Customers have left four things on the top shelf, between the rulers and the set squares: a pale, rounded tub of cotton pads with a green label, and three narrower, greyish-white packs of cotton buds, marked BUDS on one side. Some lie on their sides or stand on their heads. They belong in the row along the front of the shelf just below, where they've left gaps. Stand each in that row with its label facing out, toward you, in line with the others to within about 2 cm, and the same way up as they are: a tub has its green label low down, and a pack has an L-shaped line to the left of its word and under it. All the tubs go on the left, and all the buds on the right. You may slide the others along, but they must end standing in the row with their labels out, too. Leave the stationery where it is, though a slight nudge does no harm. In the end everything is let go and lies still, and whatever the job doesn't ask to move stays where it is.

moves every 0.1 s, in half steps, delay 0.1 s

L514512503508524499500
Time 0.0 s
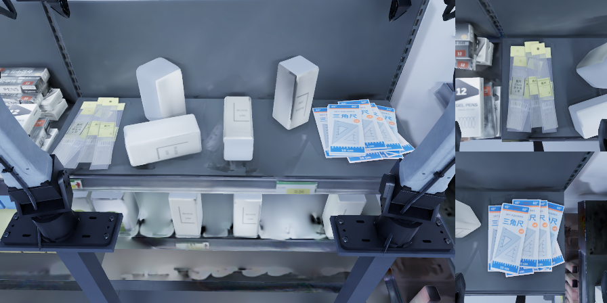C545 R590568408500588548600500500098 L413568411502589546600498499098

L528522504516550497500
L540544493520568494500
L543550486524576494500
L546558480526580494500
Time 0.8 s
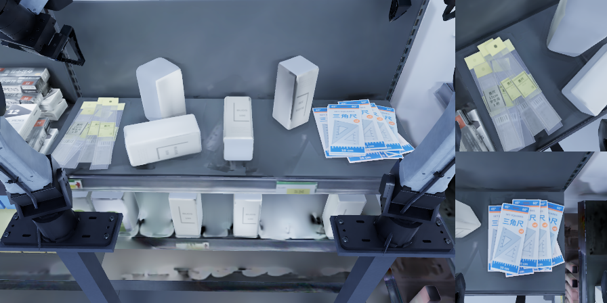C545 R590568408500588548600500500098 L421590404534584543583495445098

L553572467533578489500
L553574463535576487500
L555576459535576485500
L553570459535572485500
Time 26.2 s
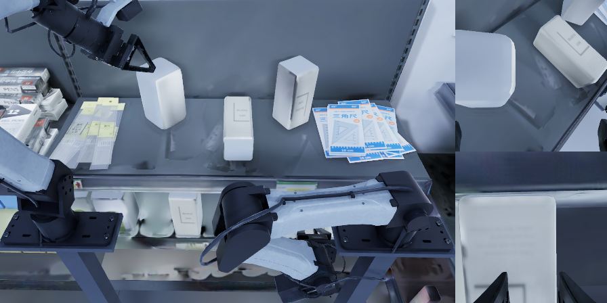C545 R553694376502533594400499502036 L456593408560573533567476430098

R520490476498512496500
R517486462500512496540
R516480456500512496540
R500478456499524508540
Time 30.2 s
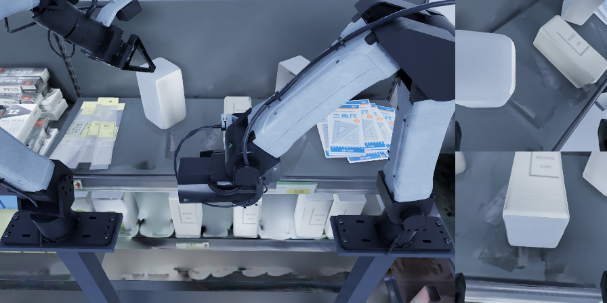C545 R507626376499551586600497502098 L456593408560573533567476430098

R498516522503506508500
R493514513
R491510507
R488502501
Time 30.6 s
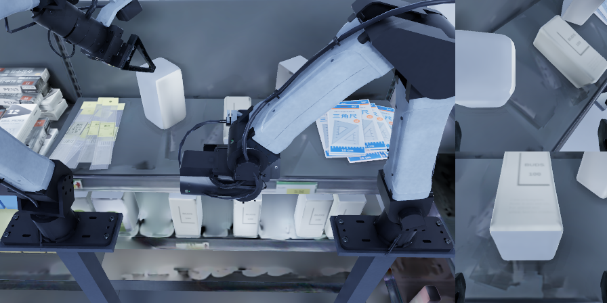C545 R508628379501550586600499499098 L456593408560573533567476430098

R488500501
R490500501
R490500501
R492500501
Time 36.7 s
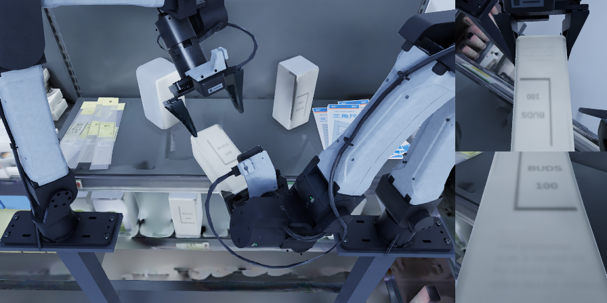C545 R506628357455539580585492552067 L498603373541579455416514448098

R500492500 L485512491497502508500
L487508491497502508500
L492504495497502506500
L494502497
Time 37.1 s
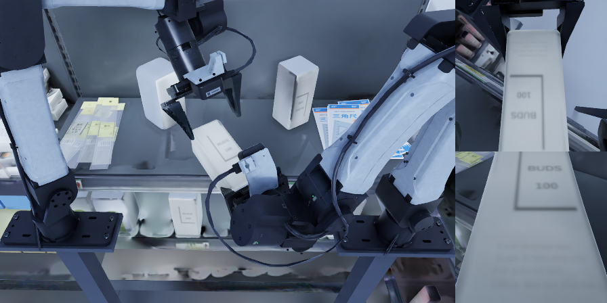C545 R506627358454537581585492552067 L496604372538580454415511448098

hold
hold
L502496502
L502496502
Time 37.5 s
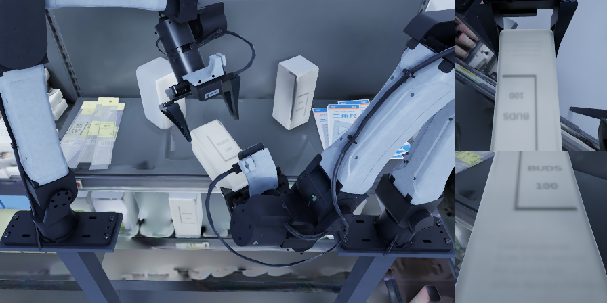C545 R506627358454537581585492552067 L495605371536580452415508449098

L504496502
L504496502
L504496502
L504496502
L502496502
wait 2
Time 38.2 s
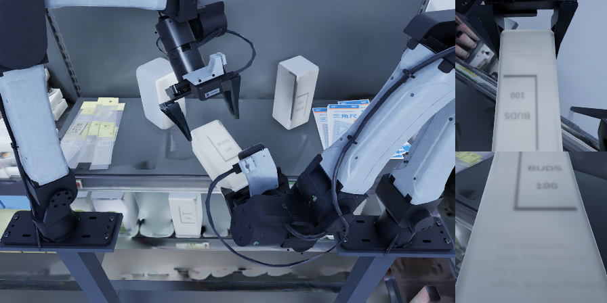C545 R506627358454537581585492552067 L495604372537580453415509449098

hold
L521518492502498496500
L541536486503496494500
L544556474501496494500
L541562468500496496500
L534560471500494496500
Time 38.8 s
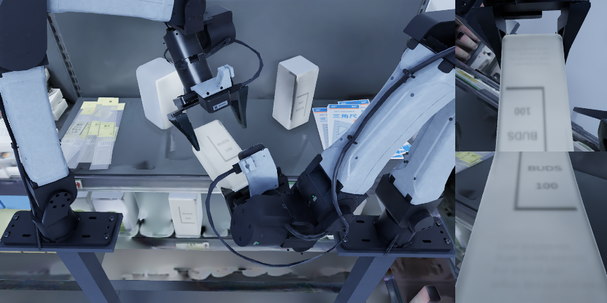C545 R506627358454537581585492552067 L500611368537580453414510450098

L532554473500494496500
L526546476
L520538480498496498500
L515526487498498498500
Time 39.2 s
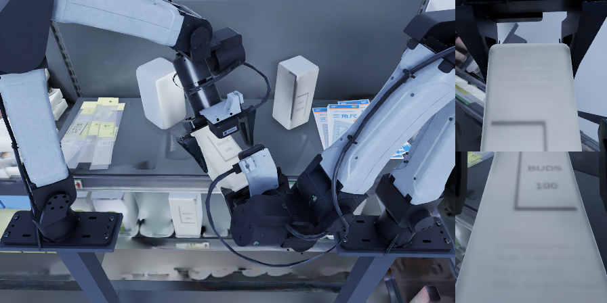C545 R506627358454537581585492552067 L503618363537580453415510449098

L509522489498500498500
L503518492
L501516492
L499514492
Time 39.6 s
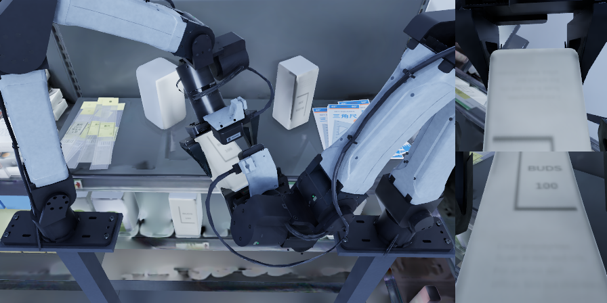C545 R506627357454538580585492552067 L504619362538580454414511449098

L499512492
L497512492
L497512492
L499510494
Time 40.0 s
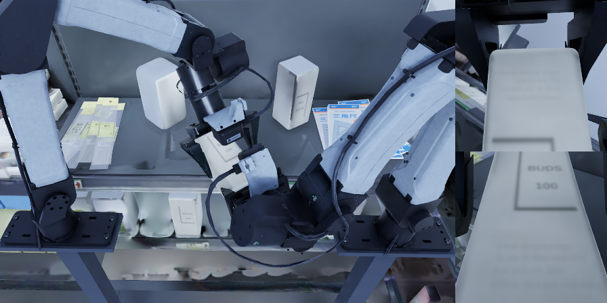C545 R506627357454538580585492552067 L504620362538580453414511449098

L502506496
L502502498
hold
hold
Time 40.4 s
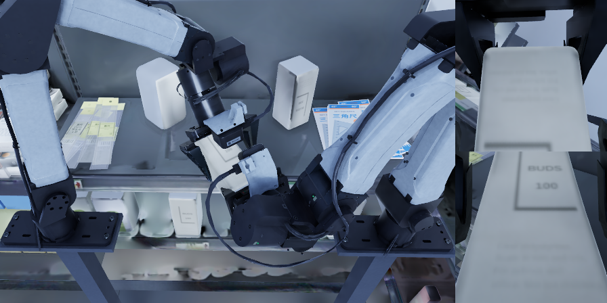C545 R506627357454538580585492552067 L504621362538580453415510449098

hold
L500498498500500500460
L500500498500500500460
L500500500500500500469
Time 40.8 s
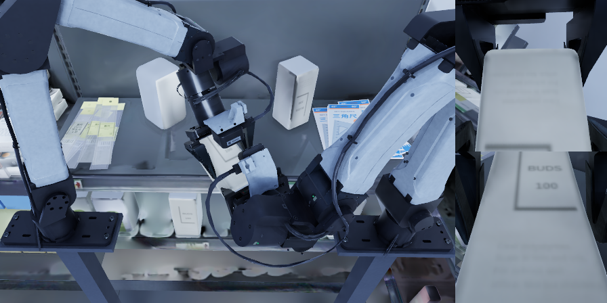C545 R506627358454538581585492552067 L504621361537580452415509449067

L502498502502500498481
L502498502502500498481
L502498502502500498481
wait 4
R498500500500500500532
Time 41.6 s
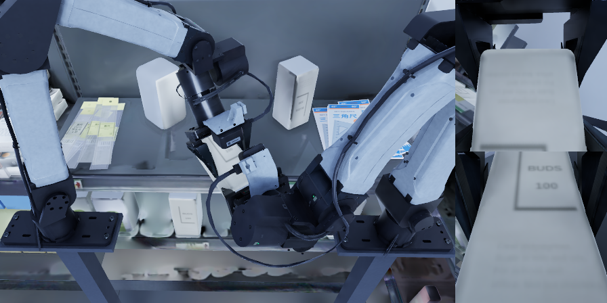C545 R506627358454538581585491552067 L504621361537579452415509449067

R498500500500500502532
R498500500500500500523
L498496498
L498496500
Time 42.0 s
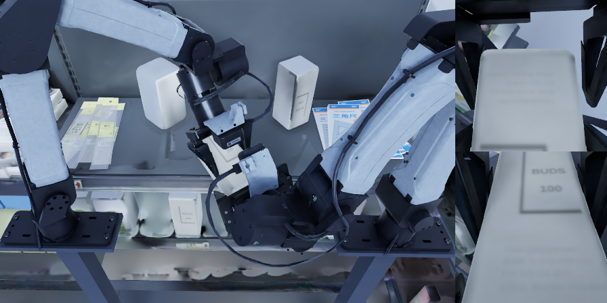C545 R506627357454538580585492552098 L504621362538579453415511449067

L498496500
R506504503502502498500 L498496500
R512506505502504496500 L498496500
R516496495
R521488484502506498500
R520484476
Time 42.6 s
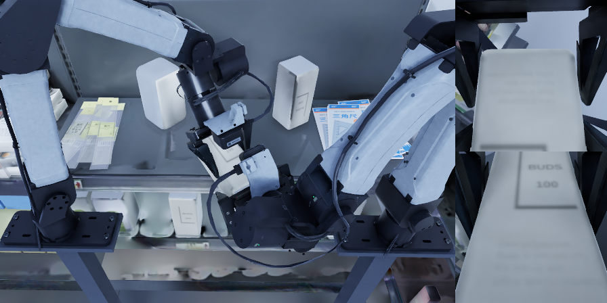C545 R507628356455539580585490552098 L504621361538579453415510449067

R522482478502506502500
R529484482504506500500
R533484483504506500500
R531482483504506500500
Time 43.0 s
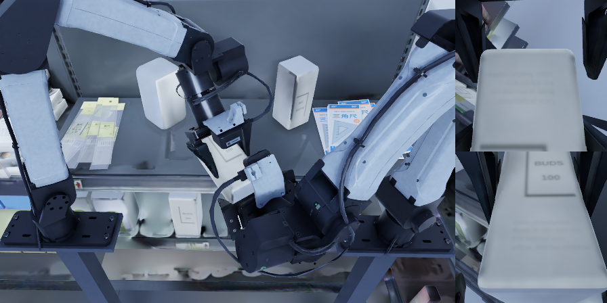C545 R509625351454539580585493553098 L504621361538579453415510449067

R531482483504506500500
R527482482506506497500 L496502498502504502490
R522484478506504497500 L488504495502508502490
R523488490506504496500 L451506492507522507490
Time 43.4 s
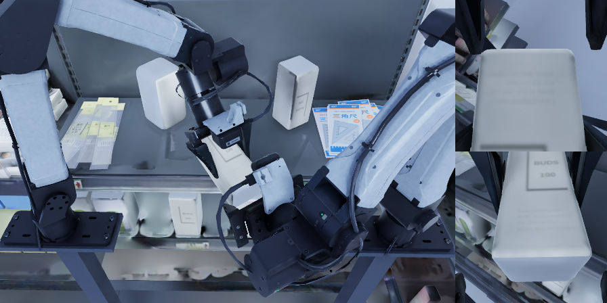C545 R510623345453540579585495553098 L504621361537579452414510449067

R526490504506506496500 L417510489511534511490
R537494507505502490500 L389514469513544515490
R544492496503494486500 L374522455513548517490
R545492512497486484500 L388540431515550517490
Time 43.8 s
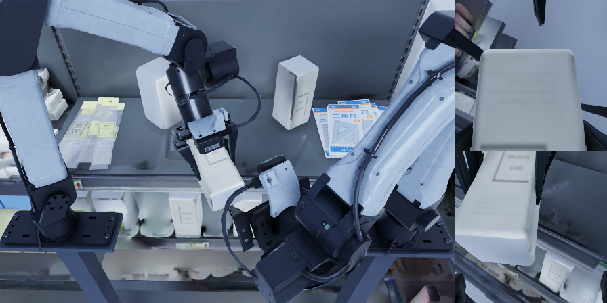C545 R513622344453540579584493553098 L492621357526583451407509465067

R547496536493484485500 L407556418517550515490
R537500557493486485500 L437586415523546510490
R517500553495486484500 L462608429528538504490
R496502545495482484500 L488630459534526497490
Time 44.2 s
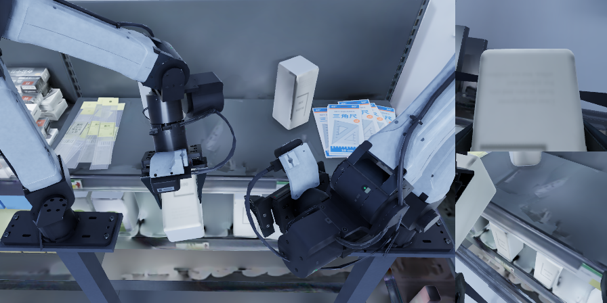C545 R520619352450545574582496557098 L478631341508588453400504492067

R485502541493480485500 L510644481538514493490
R470496543493476487500 L529652508541504490490
R451488540491472491500 L536658521543498492490
R430478552492466495500 L537656537549494492490
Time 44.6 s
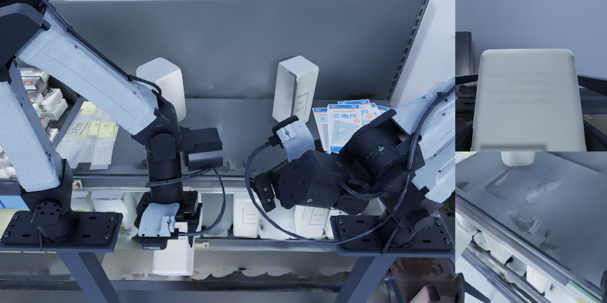C545 R519617362450550571580496560098 L476653336502594467400503503067

R415468561490462501500 L536650545553492491490
R404460576490462505500 L540644551562490493490
R391448582493460509500 L547638552568490492490
R383438588493460515500 L561614555573492490490
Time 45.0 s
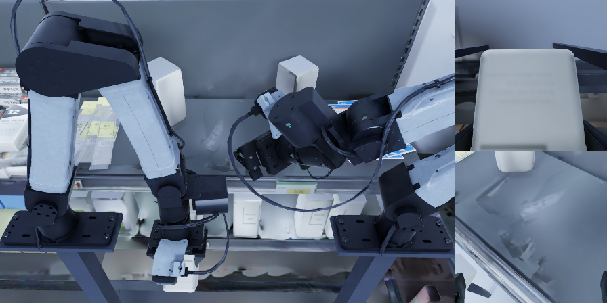C545 R512615378448556565577497564098 L477677339498600491400499504067

R383440592494460519500 L580592561577492485490
R390444598494460521500 L590562569579490481490
R392446602496460522500 L581546573581490483490
R398452601496460522500 L559522581583490487490
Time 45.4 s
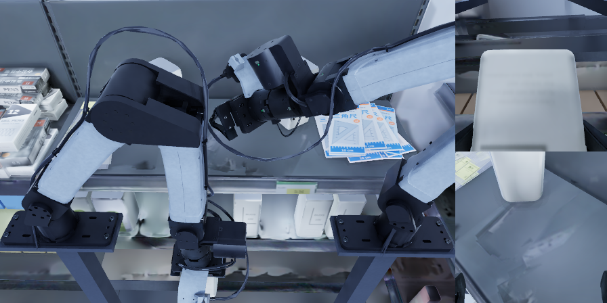C545 R499610397441558556571503570098 L491689344506597523400505505067

R404454597498460522500 L544506587586490491490
R415458584500462522500 L530486590586488495490
R424462573500464520500 L524472592586488497490
R432468552502470518500 L487484585567492506490
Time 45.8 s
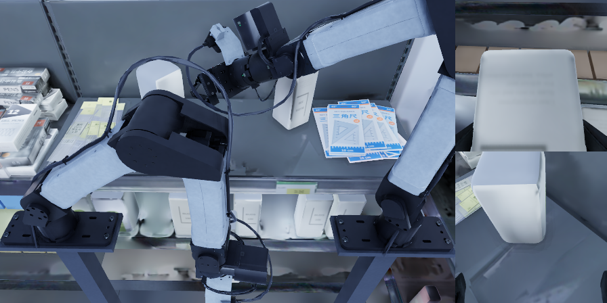C545 R488607414431555547562510578098 L503689352511584554401511503067

R435474540501474516500 L454500578551494514490
R439482517503480514500 L429516566536496521490
R440484507505486514500 L425522559528496524490
R456486502505490512500 L440516547522498518490
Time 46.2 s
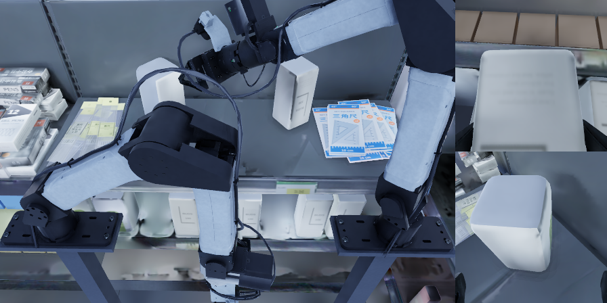C545 R482605420427553543556512582098 L499689358507575565400507502067

R466484499503492510500 L457508536519500512490
R474482502503494510500 L468504527517500511490
R478482504503494510500 L474504524517500509490
R480486502503494508500 L474504524517500509490
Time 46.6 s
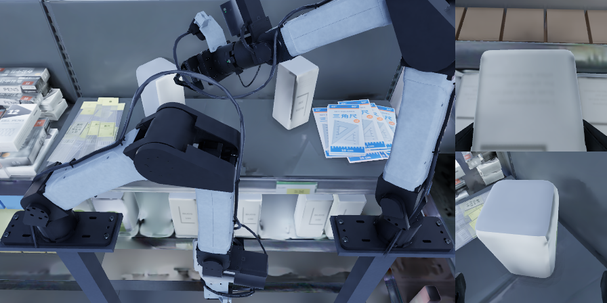C545 R480605420426552542555512583098 L497690359505575566400505501067

R480488502503494508500 L476504524517500509490
R482490502501494508500 L478504522515500507490
R486492499501496506500 L485500517510500505490
R492496499 L493496511508500501490
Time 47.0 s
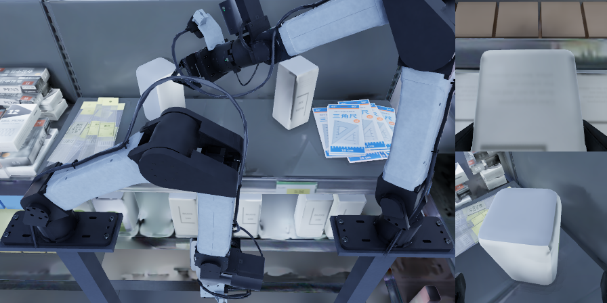C545 R478604420423549541553512584098 L495691362502571570400502502067

R496498498 L497496506
hold
hold
L496502498
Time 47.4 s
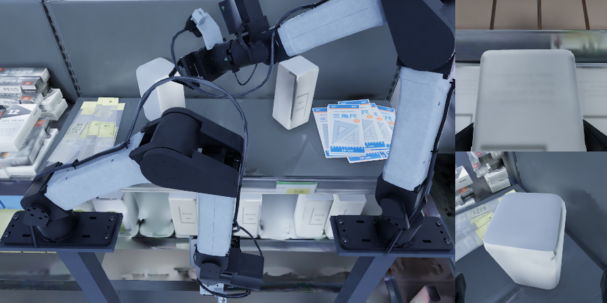C545 R477603420422548541552512584098 L495690363503569572400502502067

L496502498
L498502498
hold
hold
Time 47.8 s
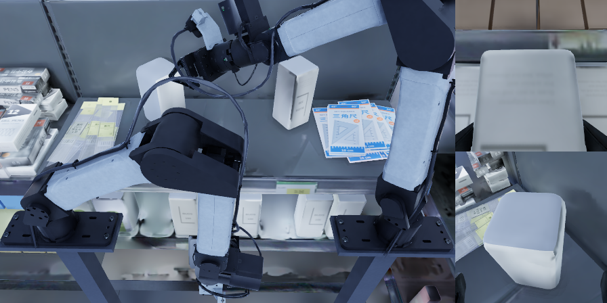C545 R477603420422548541552513584098 L494690363502569572400501502067

hold
R491504507 L502502502498502498490
R479506514500504502500 L504502506
R469510513 L507504509498504496490
R466514507 L511504513
R466512505 L511506517
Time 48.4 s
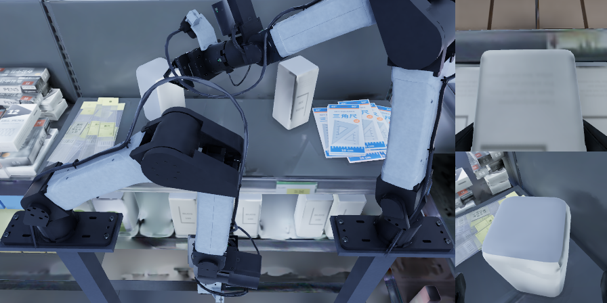C545 R472605421422548540552514584098 L493690364503570572400501503067

R468508505 L512506519
R471508509504506500500 L512508523
R473508510504508500500 L512508525
R475512514506514497500 L512508527
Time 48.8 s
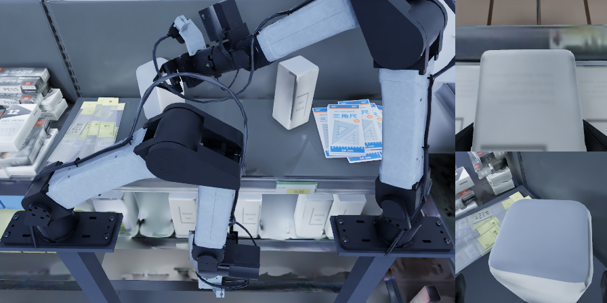C545 R467607421423548541553513584098 L494691367503570572400502503067

R479514516506518496500 L511506529
R484518521507522491500 L510506527
R488520525509524489500 L510506525
R491522531509526489500 L512508521
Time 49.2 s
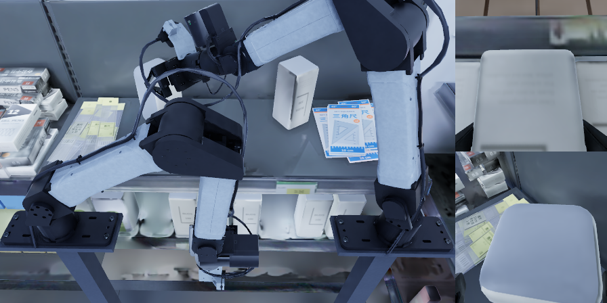C545 R462610423427549548559509580098 L493692372502570572400501502067

R495524535507526489500 L511508517
R497524534507524489500 L509508513500500496490
R499522532505522490500 L509506511
R500518526505516492500 L511504507
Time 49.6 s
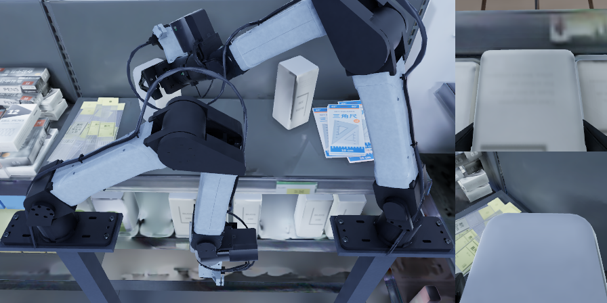C545 R459612427433549556566504575098 L493694374502570572400500502067

R498514520505510494500 L512500505
R503512512503506494500 L514498501499500494516
R505508508502504496500 L516498497499498494516
R506506505502504496500 L512498495499496494513
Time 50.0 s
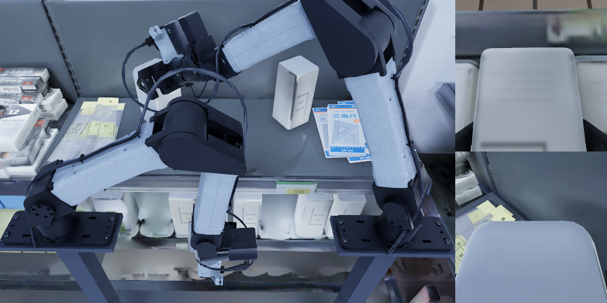C545 R458613428435549559568503573098 L493694375502570572400500502081

R506504503 L507500491500496496500
R506504505 L502500474498496496509
R506504503 L500502458496496498509
R506506503 L507502445496500496500
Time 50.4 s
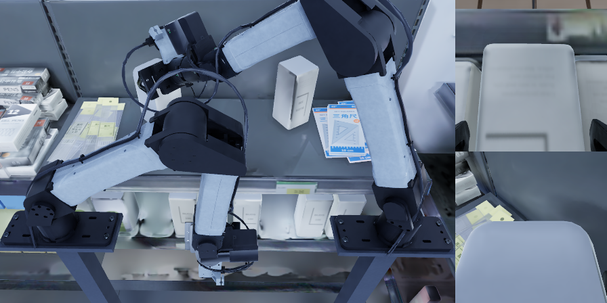C545 R458613429436549559569502572098 L493694372501569572400500501090

R504506502 L511502445
R504506500 L509504463496500496478
R502506500 L508504479496498496478
R502506500 L501504494496498498460
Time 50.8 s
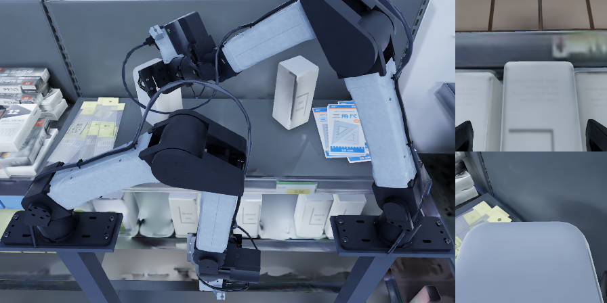C545 R459613429437549560570501572098 L495693366504569572400502504069

R502506500 L500504500496498498467
R502504500 L504504504498500498482
R502504500 L509502507
L511502517498500496500
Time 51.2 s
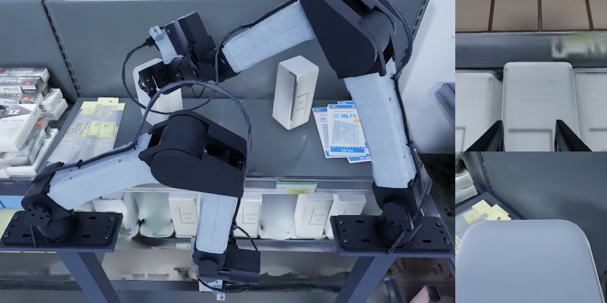C545 R459614429437550560570501572098 L494693366504569572400501504037

L512500527
L513500535497502494500
L511500539498502496500
L513500537496502494500
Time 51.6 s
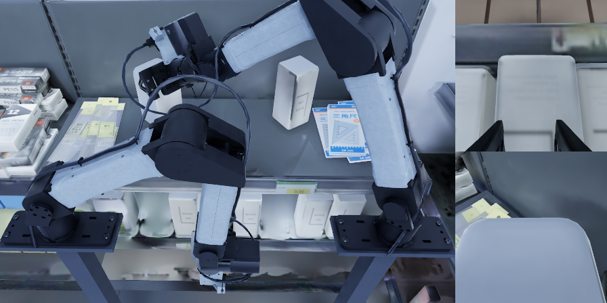C545 R459614429437550560570501572098 L494693371502569572400501502037

L517500533496502494500
L514500525496502494500
L515500515496502494500
L514500505496500494500
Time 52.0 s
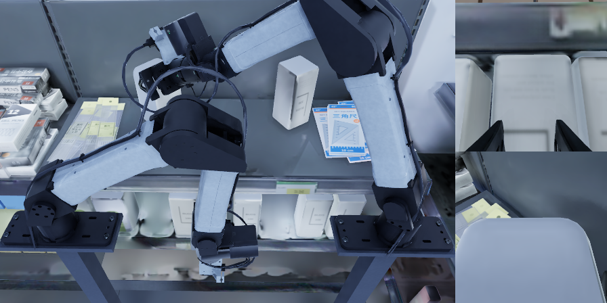C545 R459614429437550560570501572098 L493693377502569572400500502037

L514498497497498494500
L508496481496496494500
L505494467496496496500
L506494453496498496500
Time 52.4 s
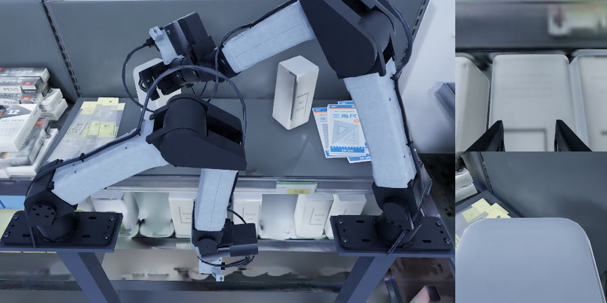C545 R459614429437550560570501572098 L492694376500569572400500500037

L513492445498502496500
L517492460497502494500
L514492479497498494500
L511492493497496494500
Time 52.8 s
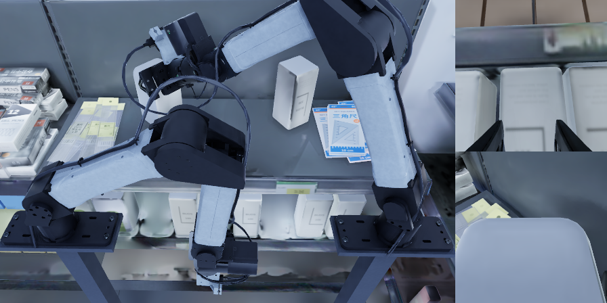C545 R459614429437550560570501572098 L492693369502569572400499504037

L512492499497496494500
L514492499497496492500
L516492499497498492500
L516494499497498494500
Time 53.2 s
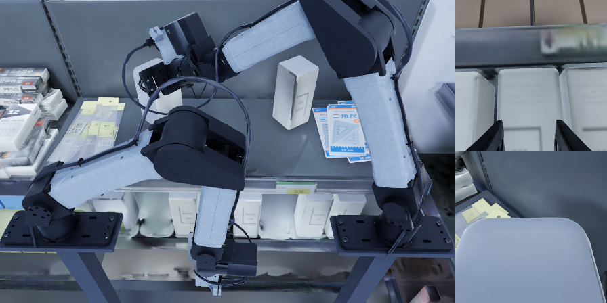C545 R459614429437550560570501572098 L492693369501569572400499503037

L516494499497498494500
L514494499497498494500
L510494497
L504498498
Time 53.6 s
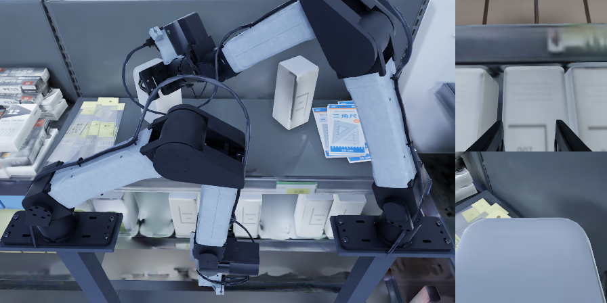C545 R459614429437550560570501572098 L494692369502569572400501502037

hold
L498504498
L498504498
hold
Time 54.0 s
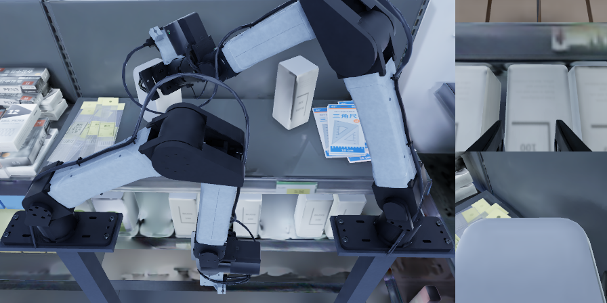C545 R459614429437550560570501572098 L494692369503570572400502502037

hold
R492500497500502500500 L481474484492492499540
R485502493500504500500 L465446467484484495540
R486502495 L464402453477478486540
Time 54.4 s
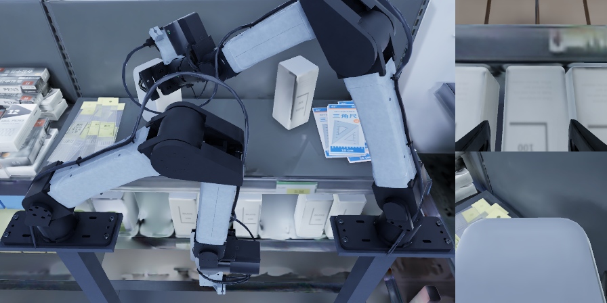C545 R459614429438550560570501572098 L492689368501572569400502498076

R488498495 L469376444472474478522
R492490501500504502469 L472370436470472472512
R497486506500504502469 L464374433470472472500
R497486506500504504480 L460426451479480486500
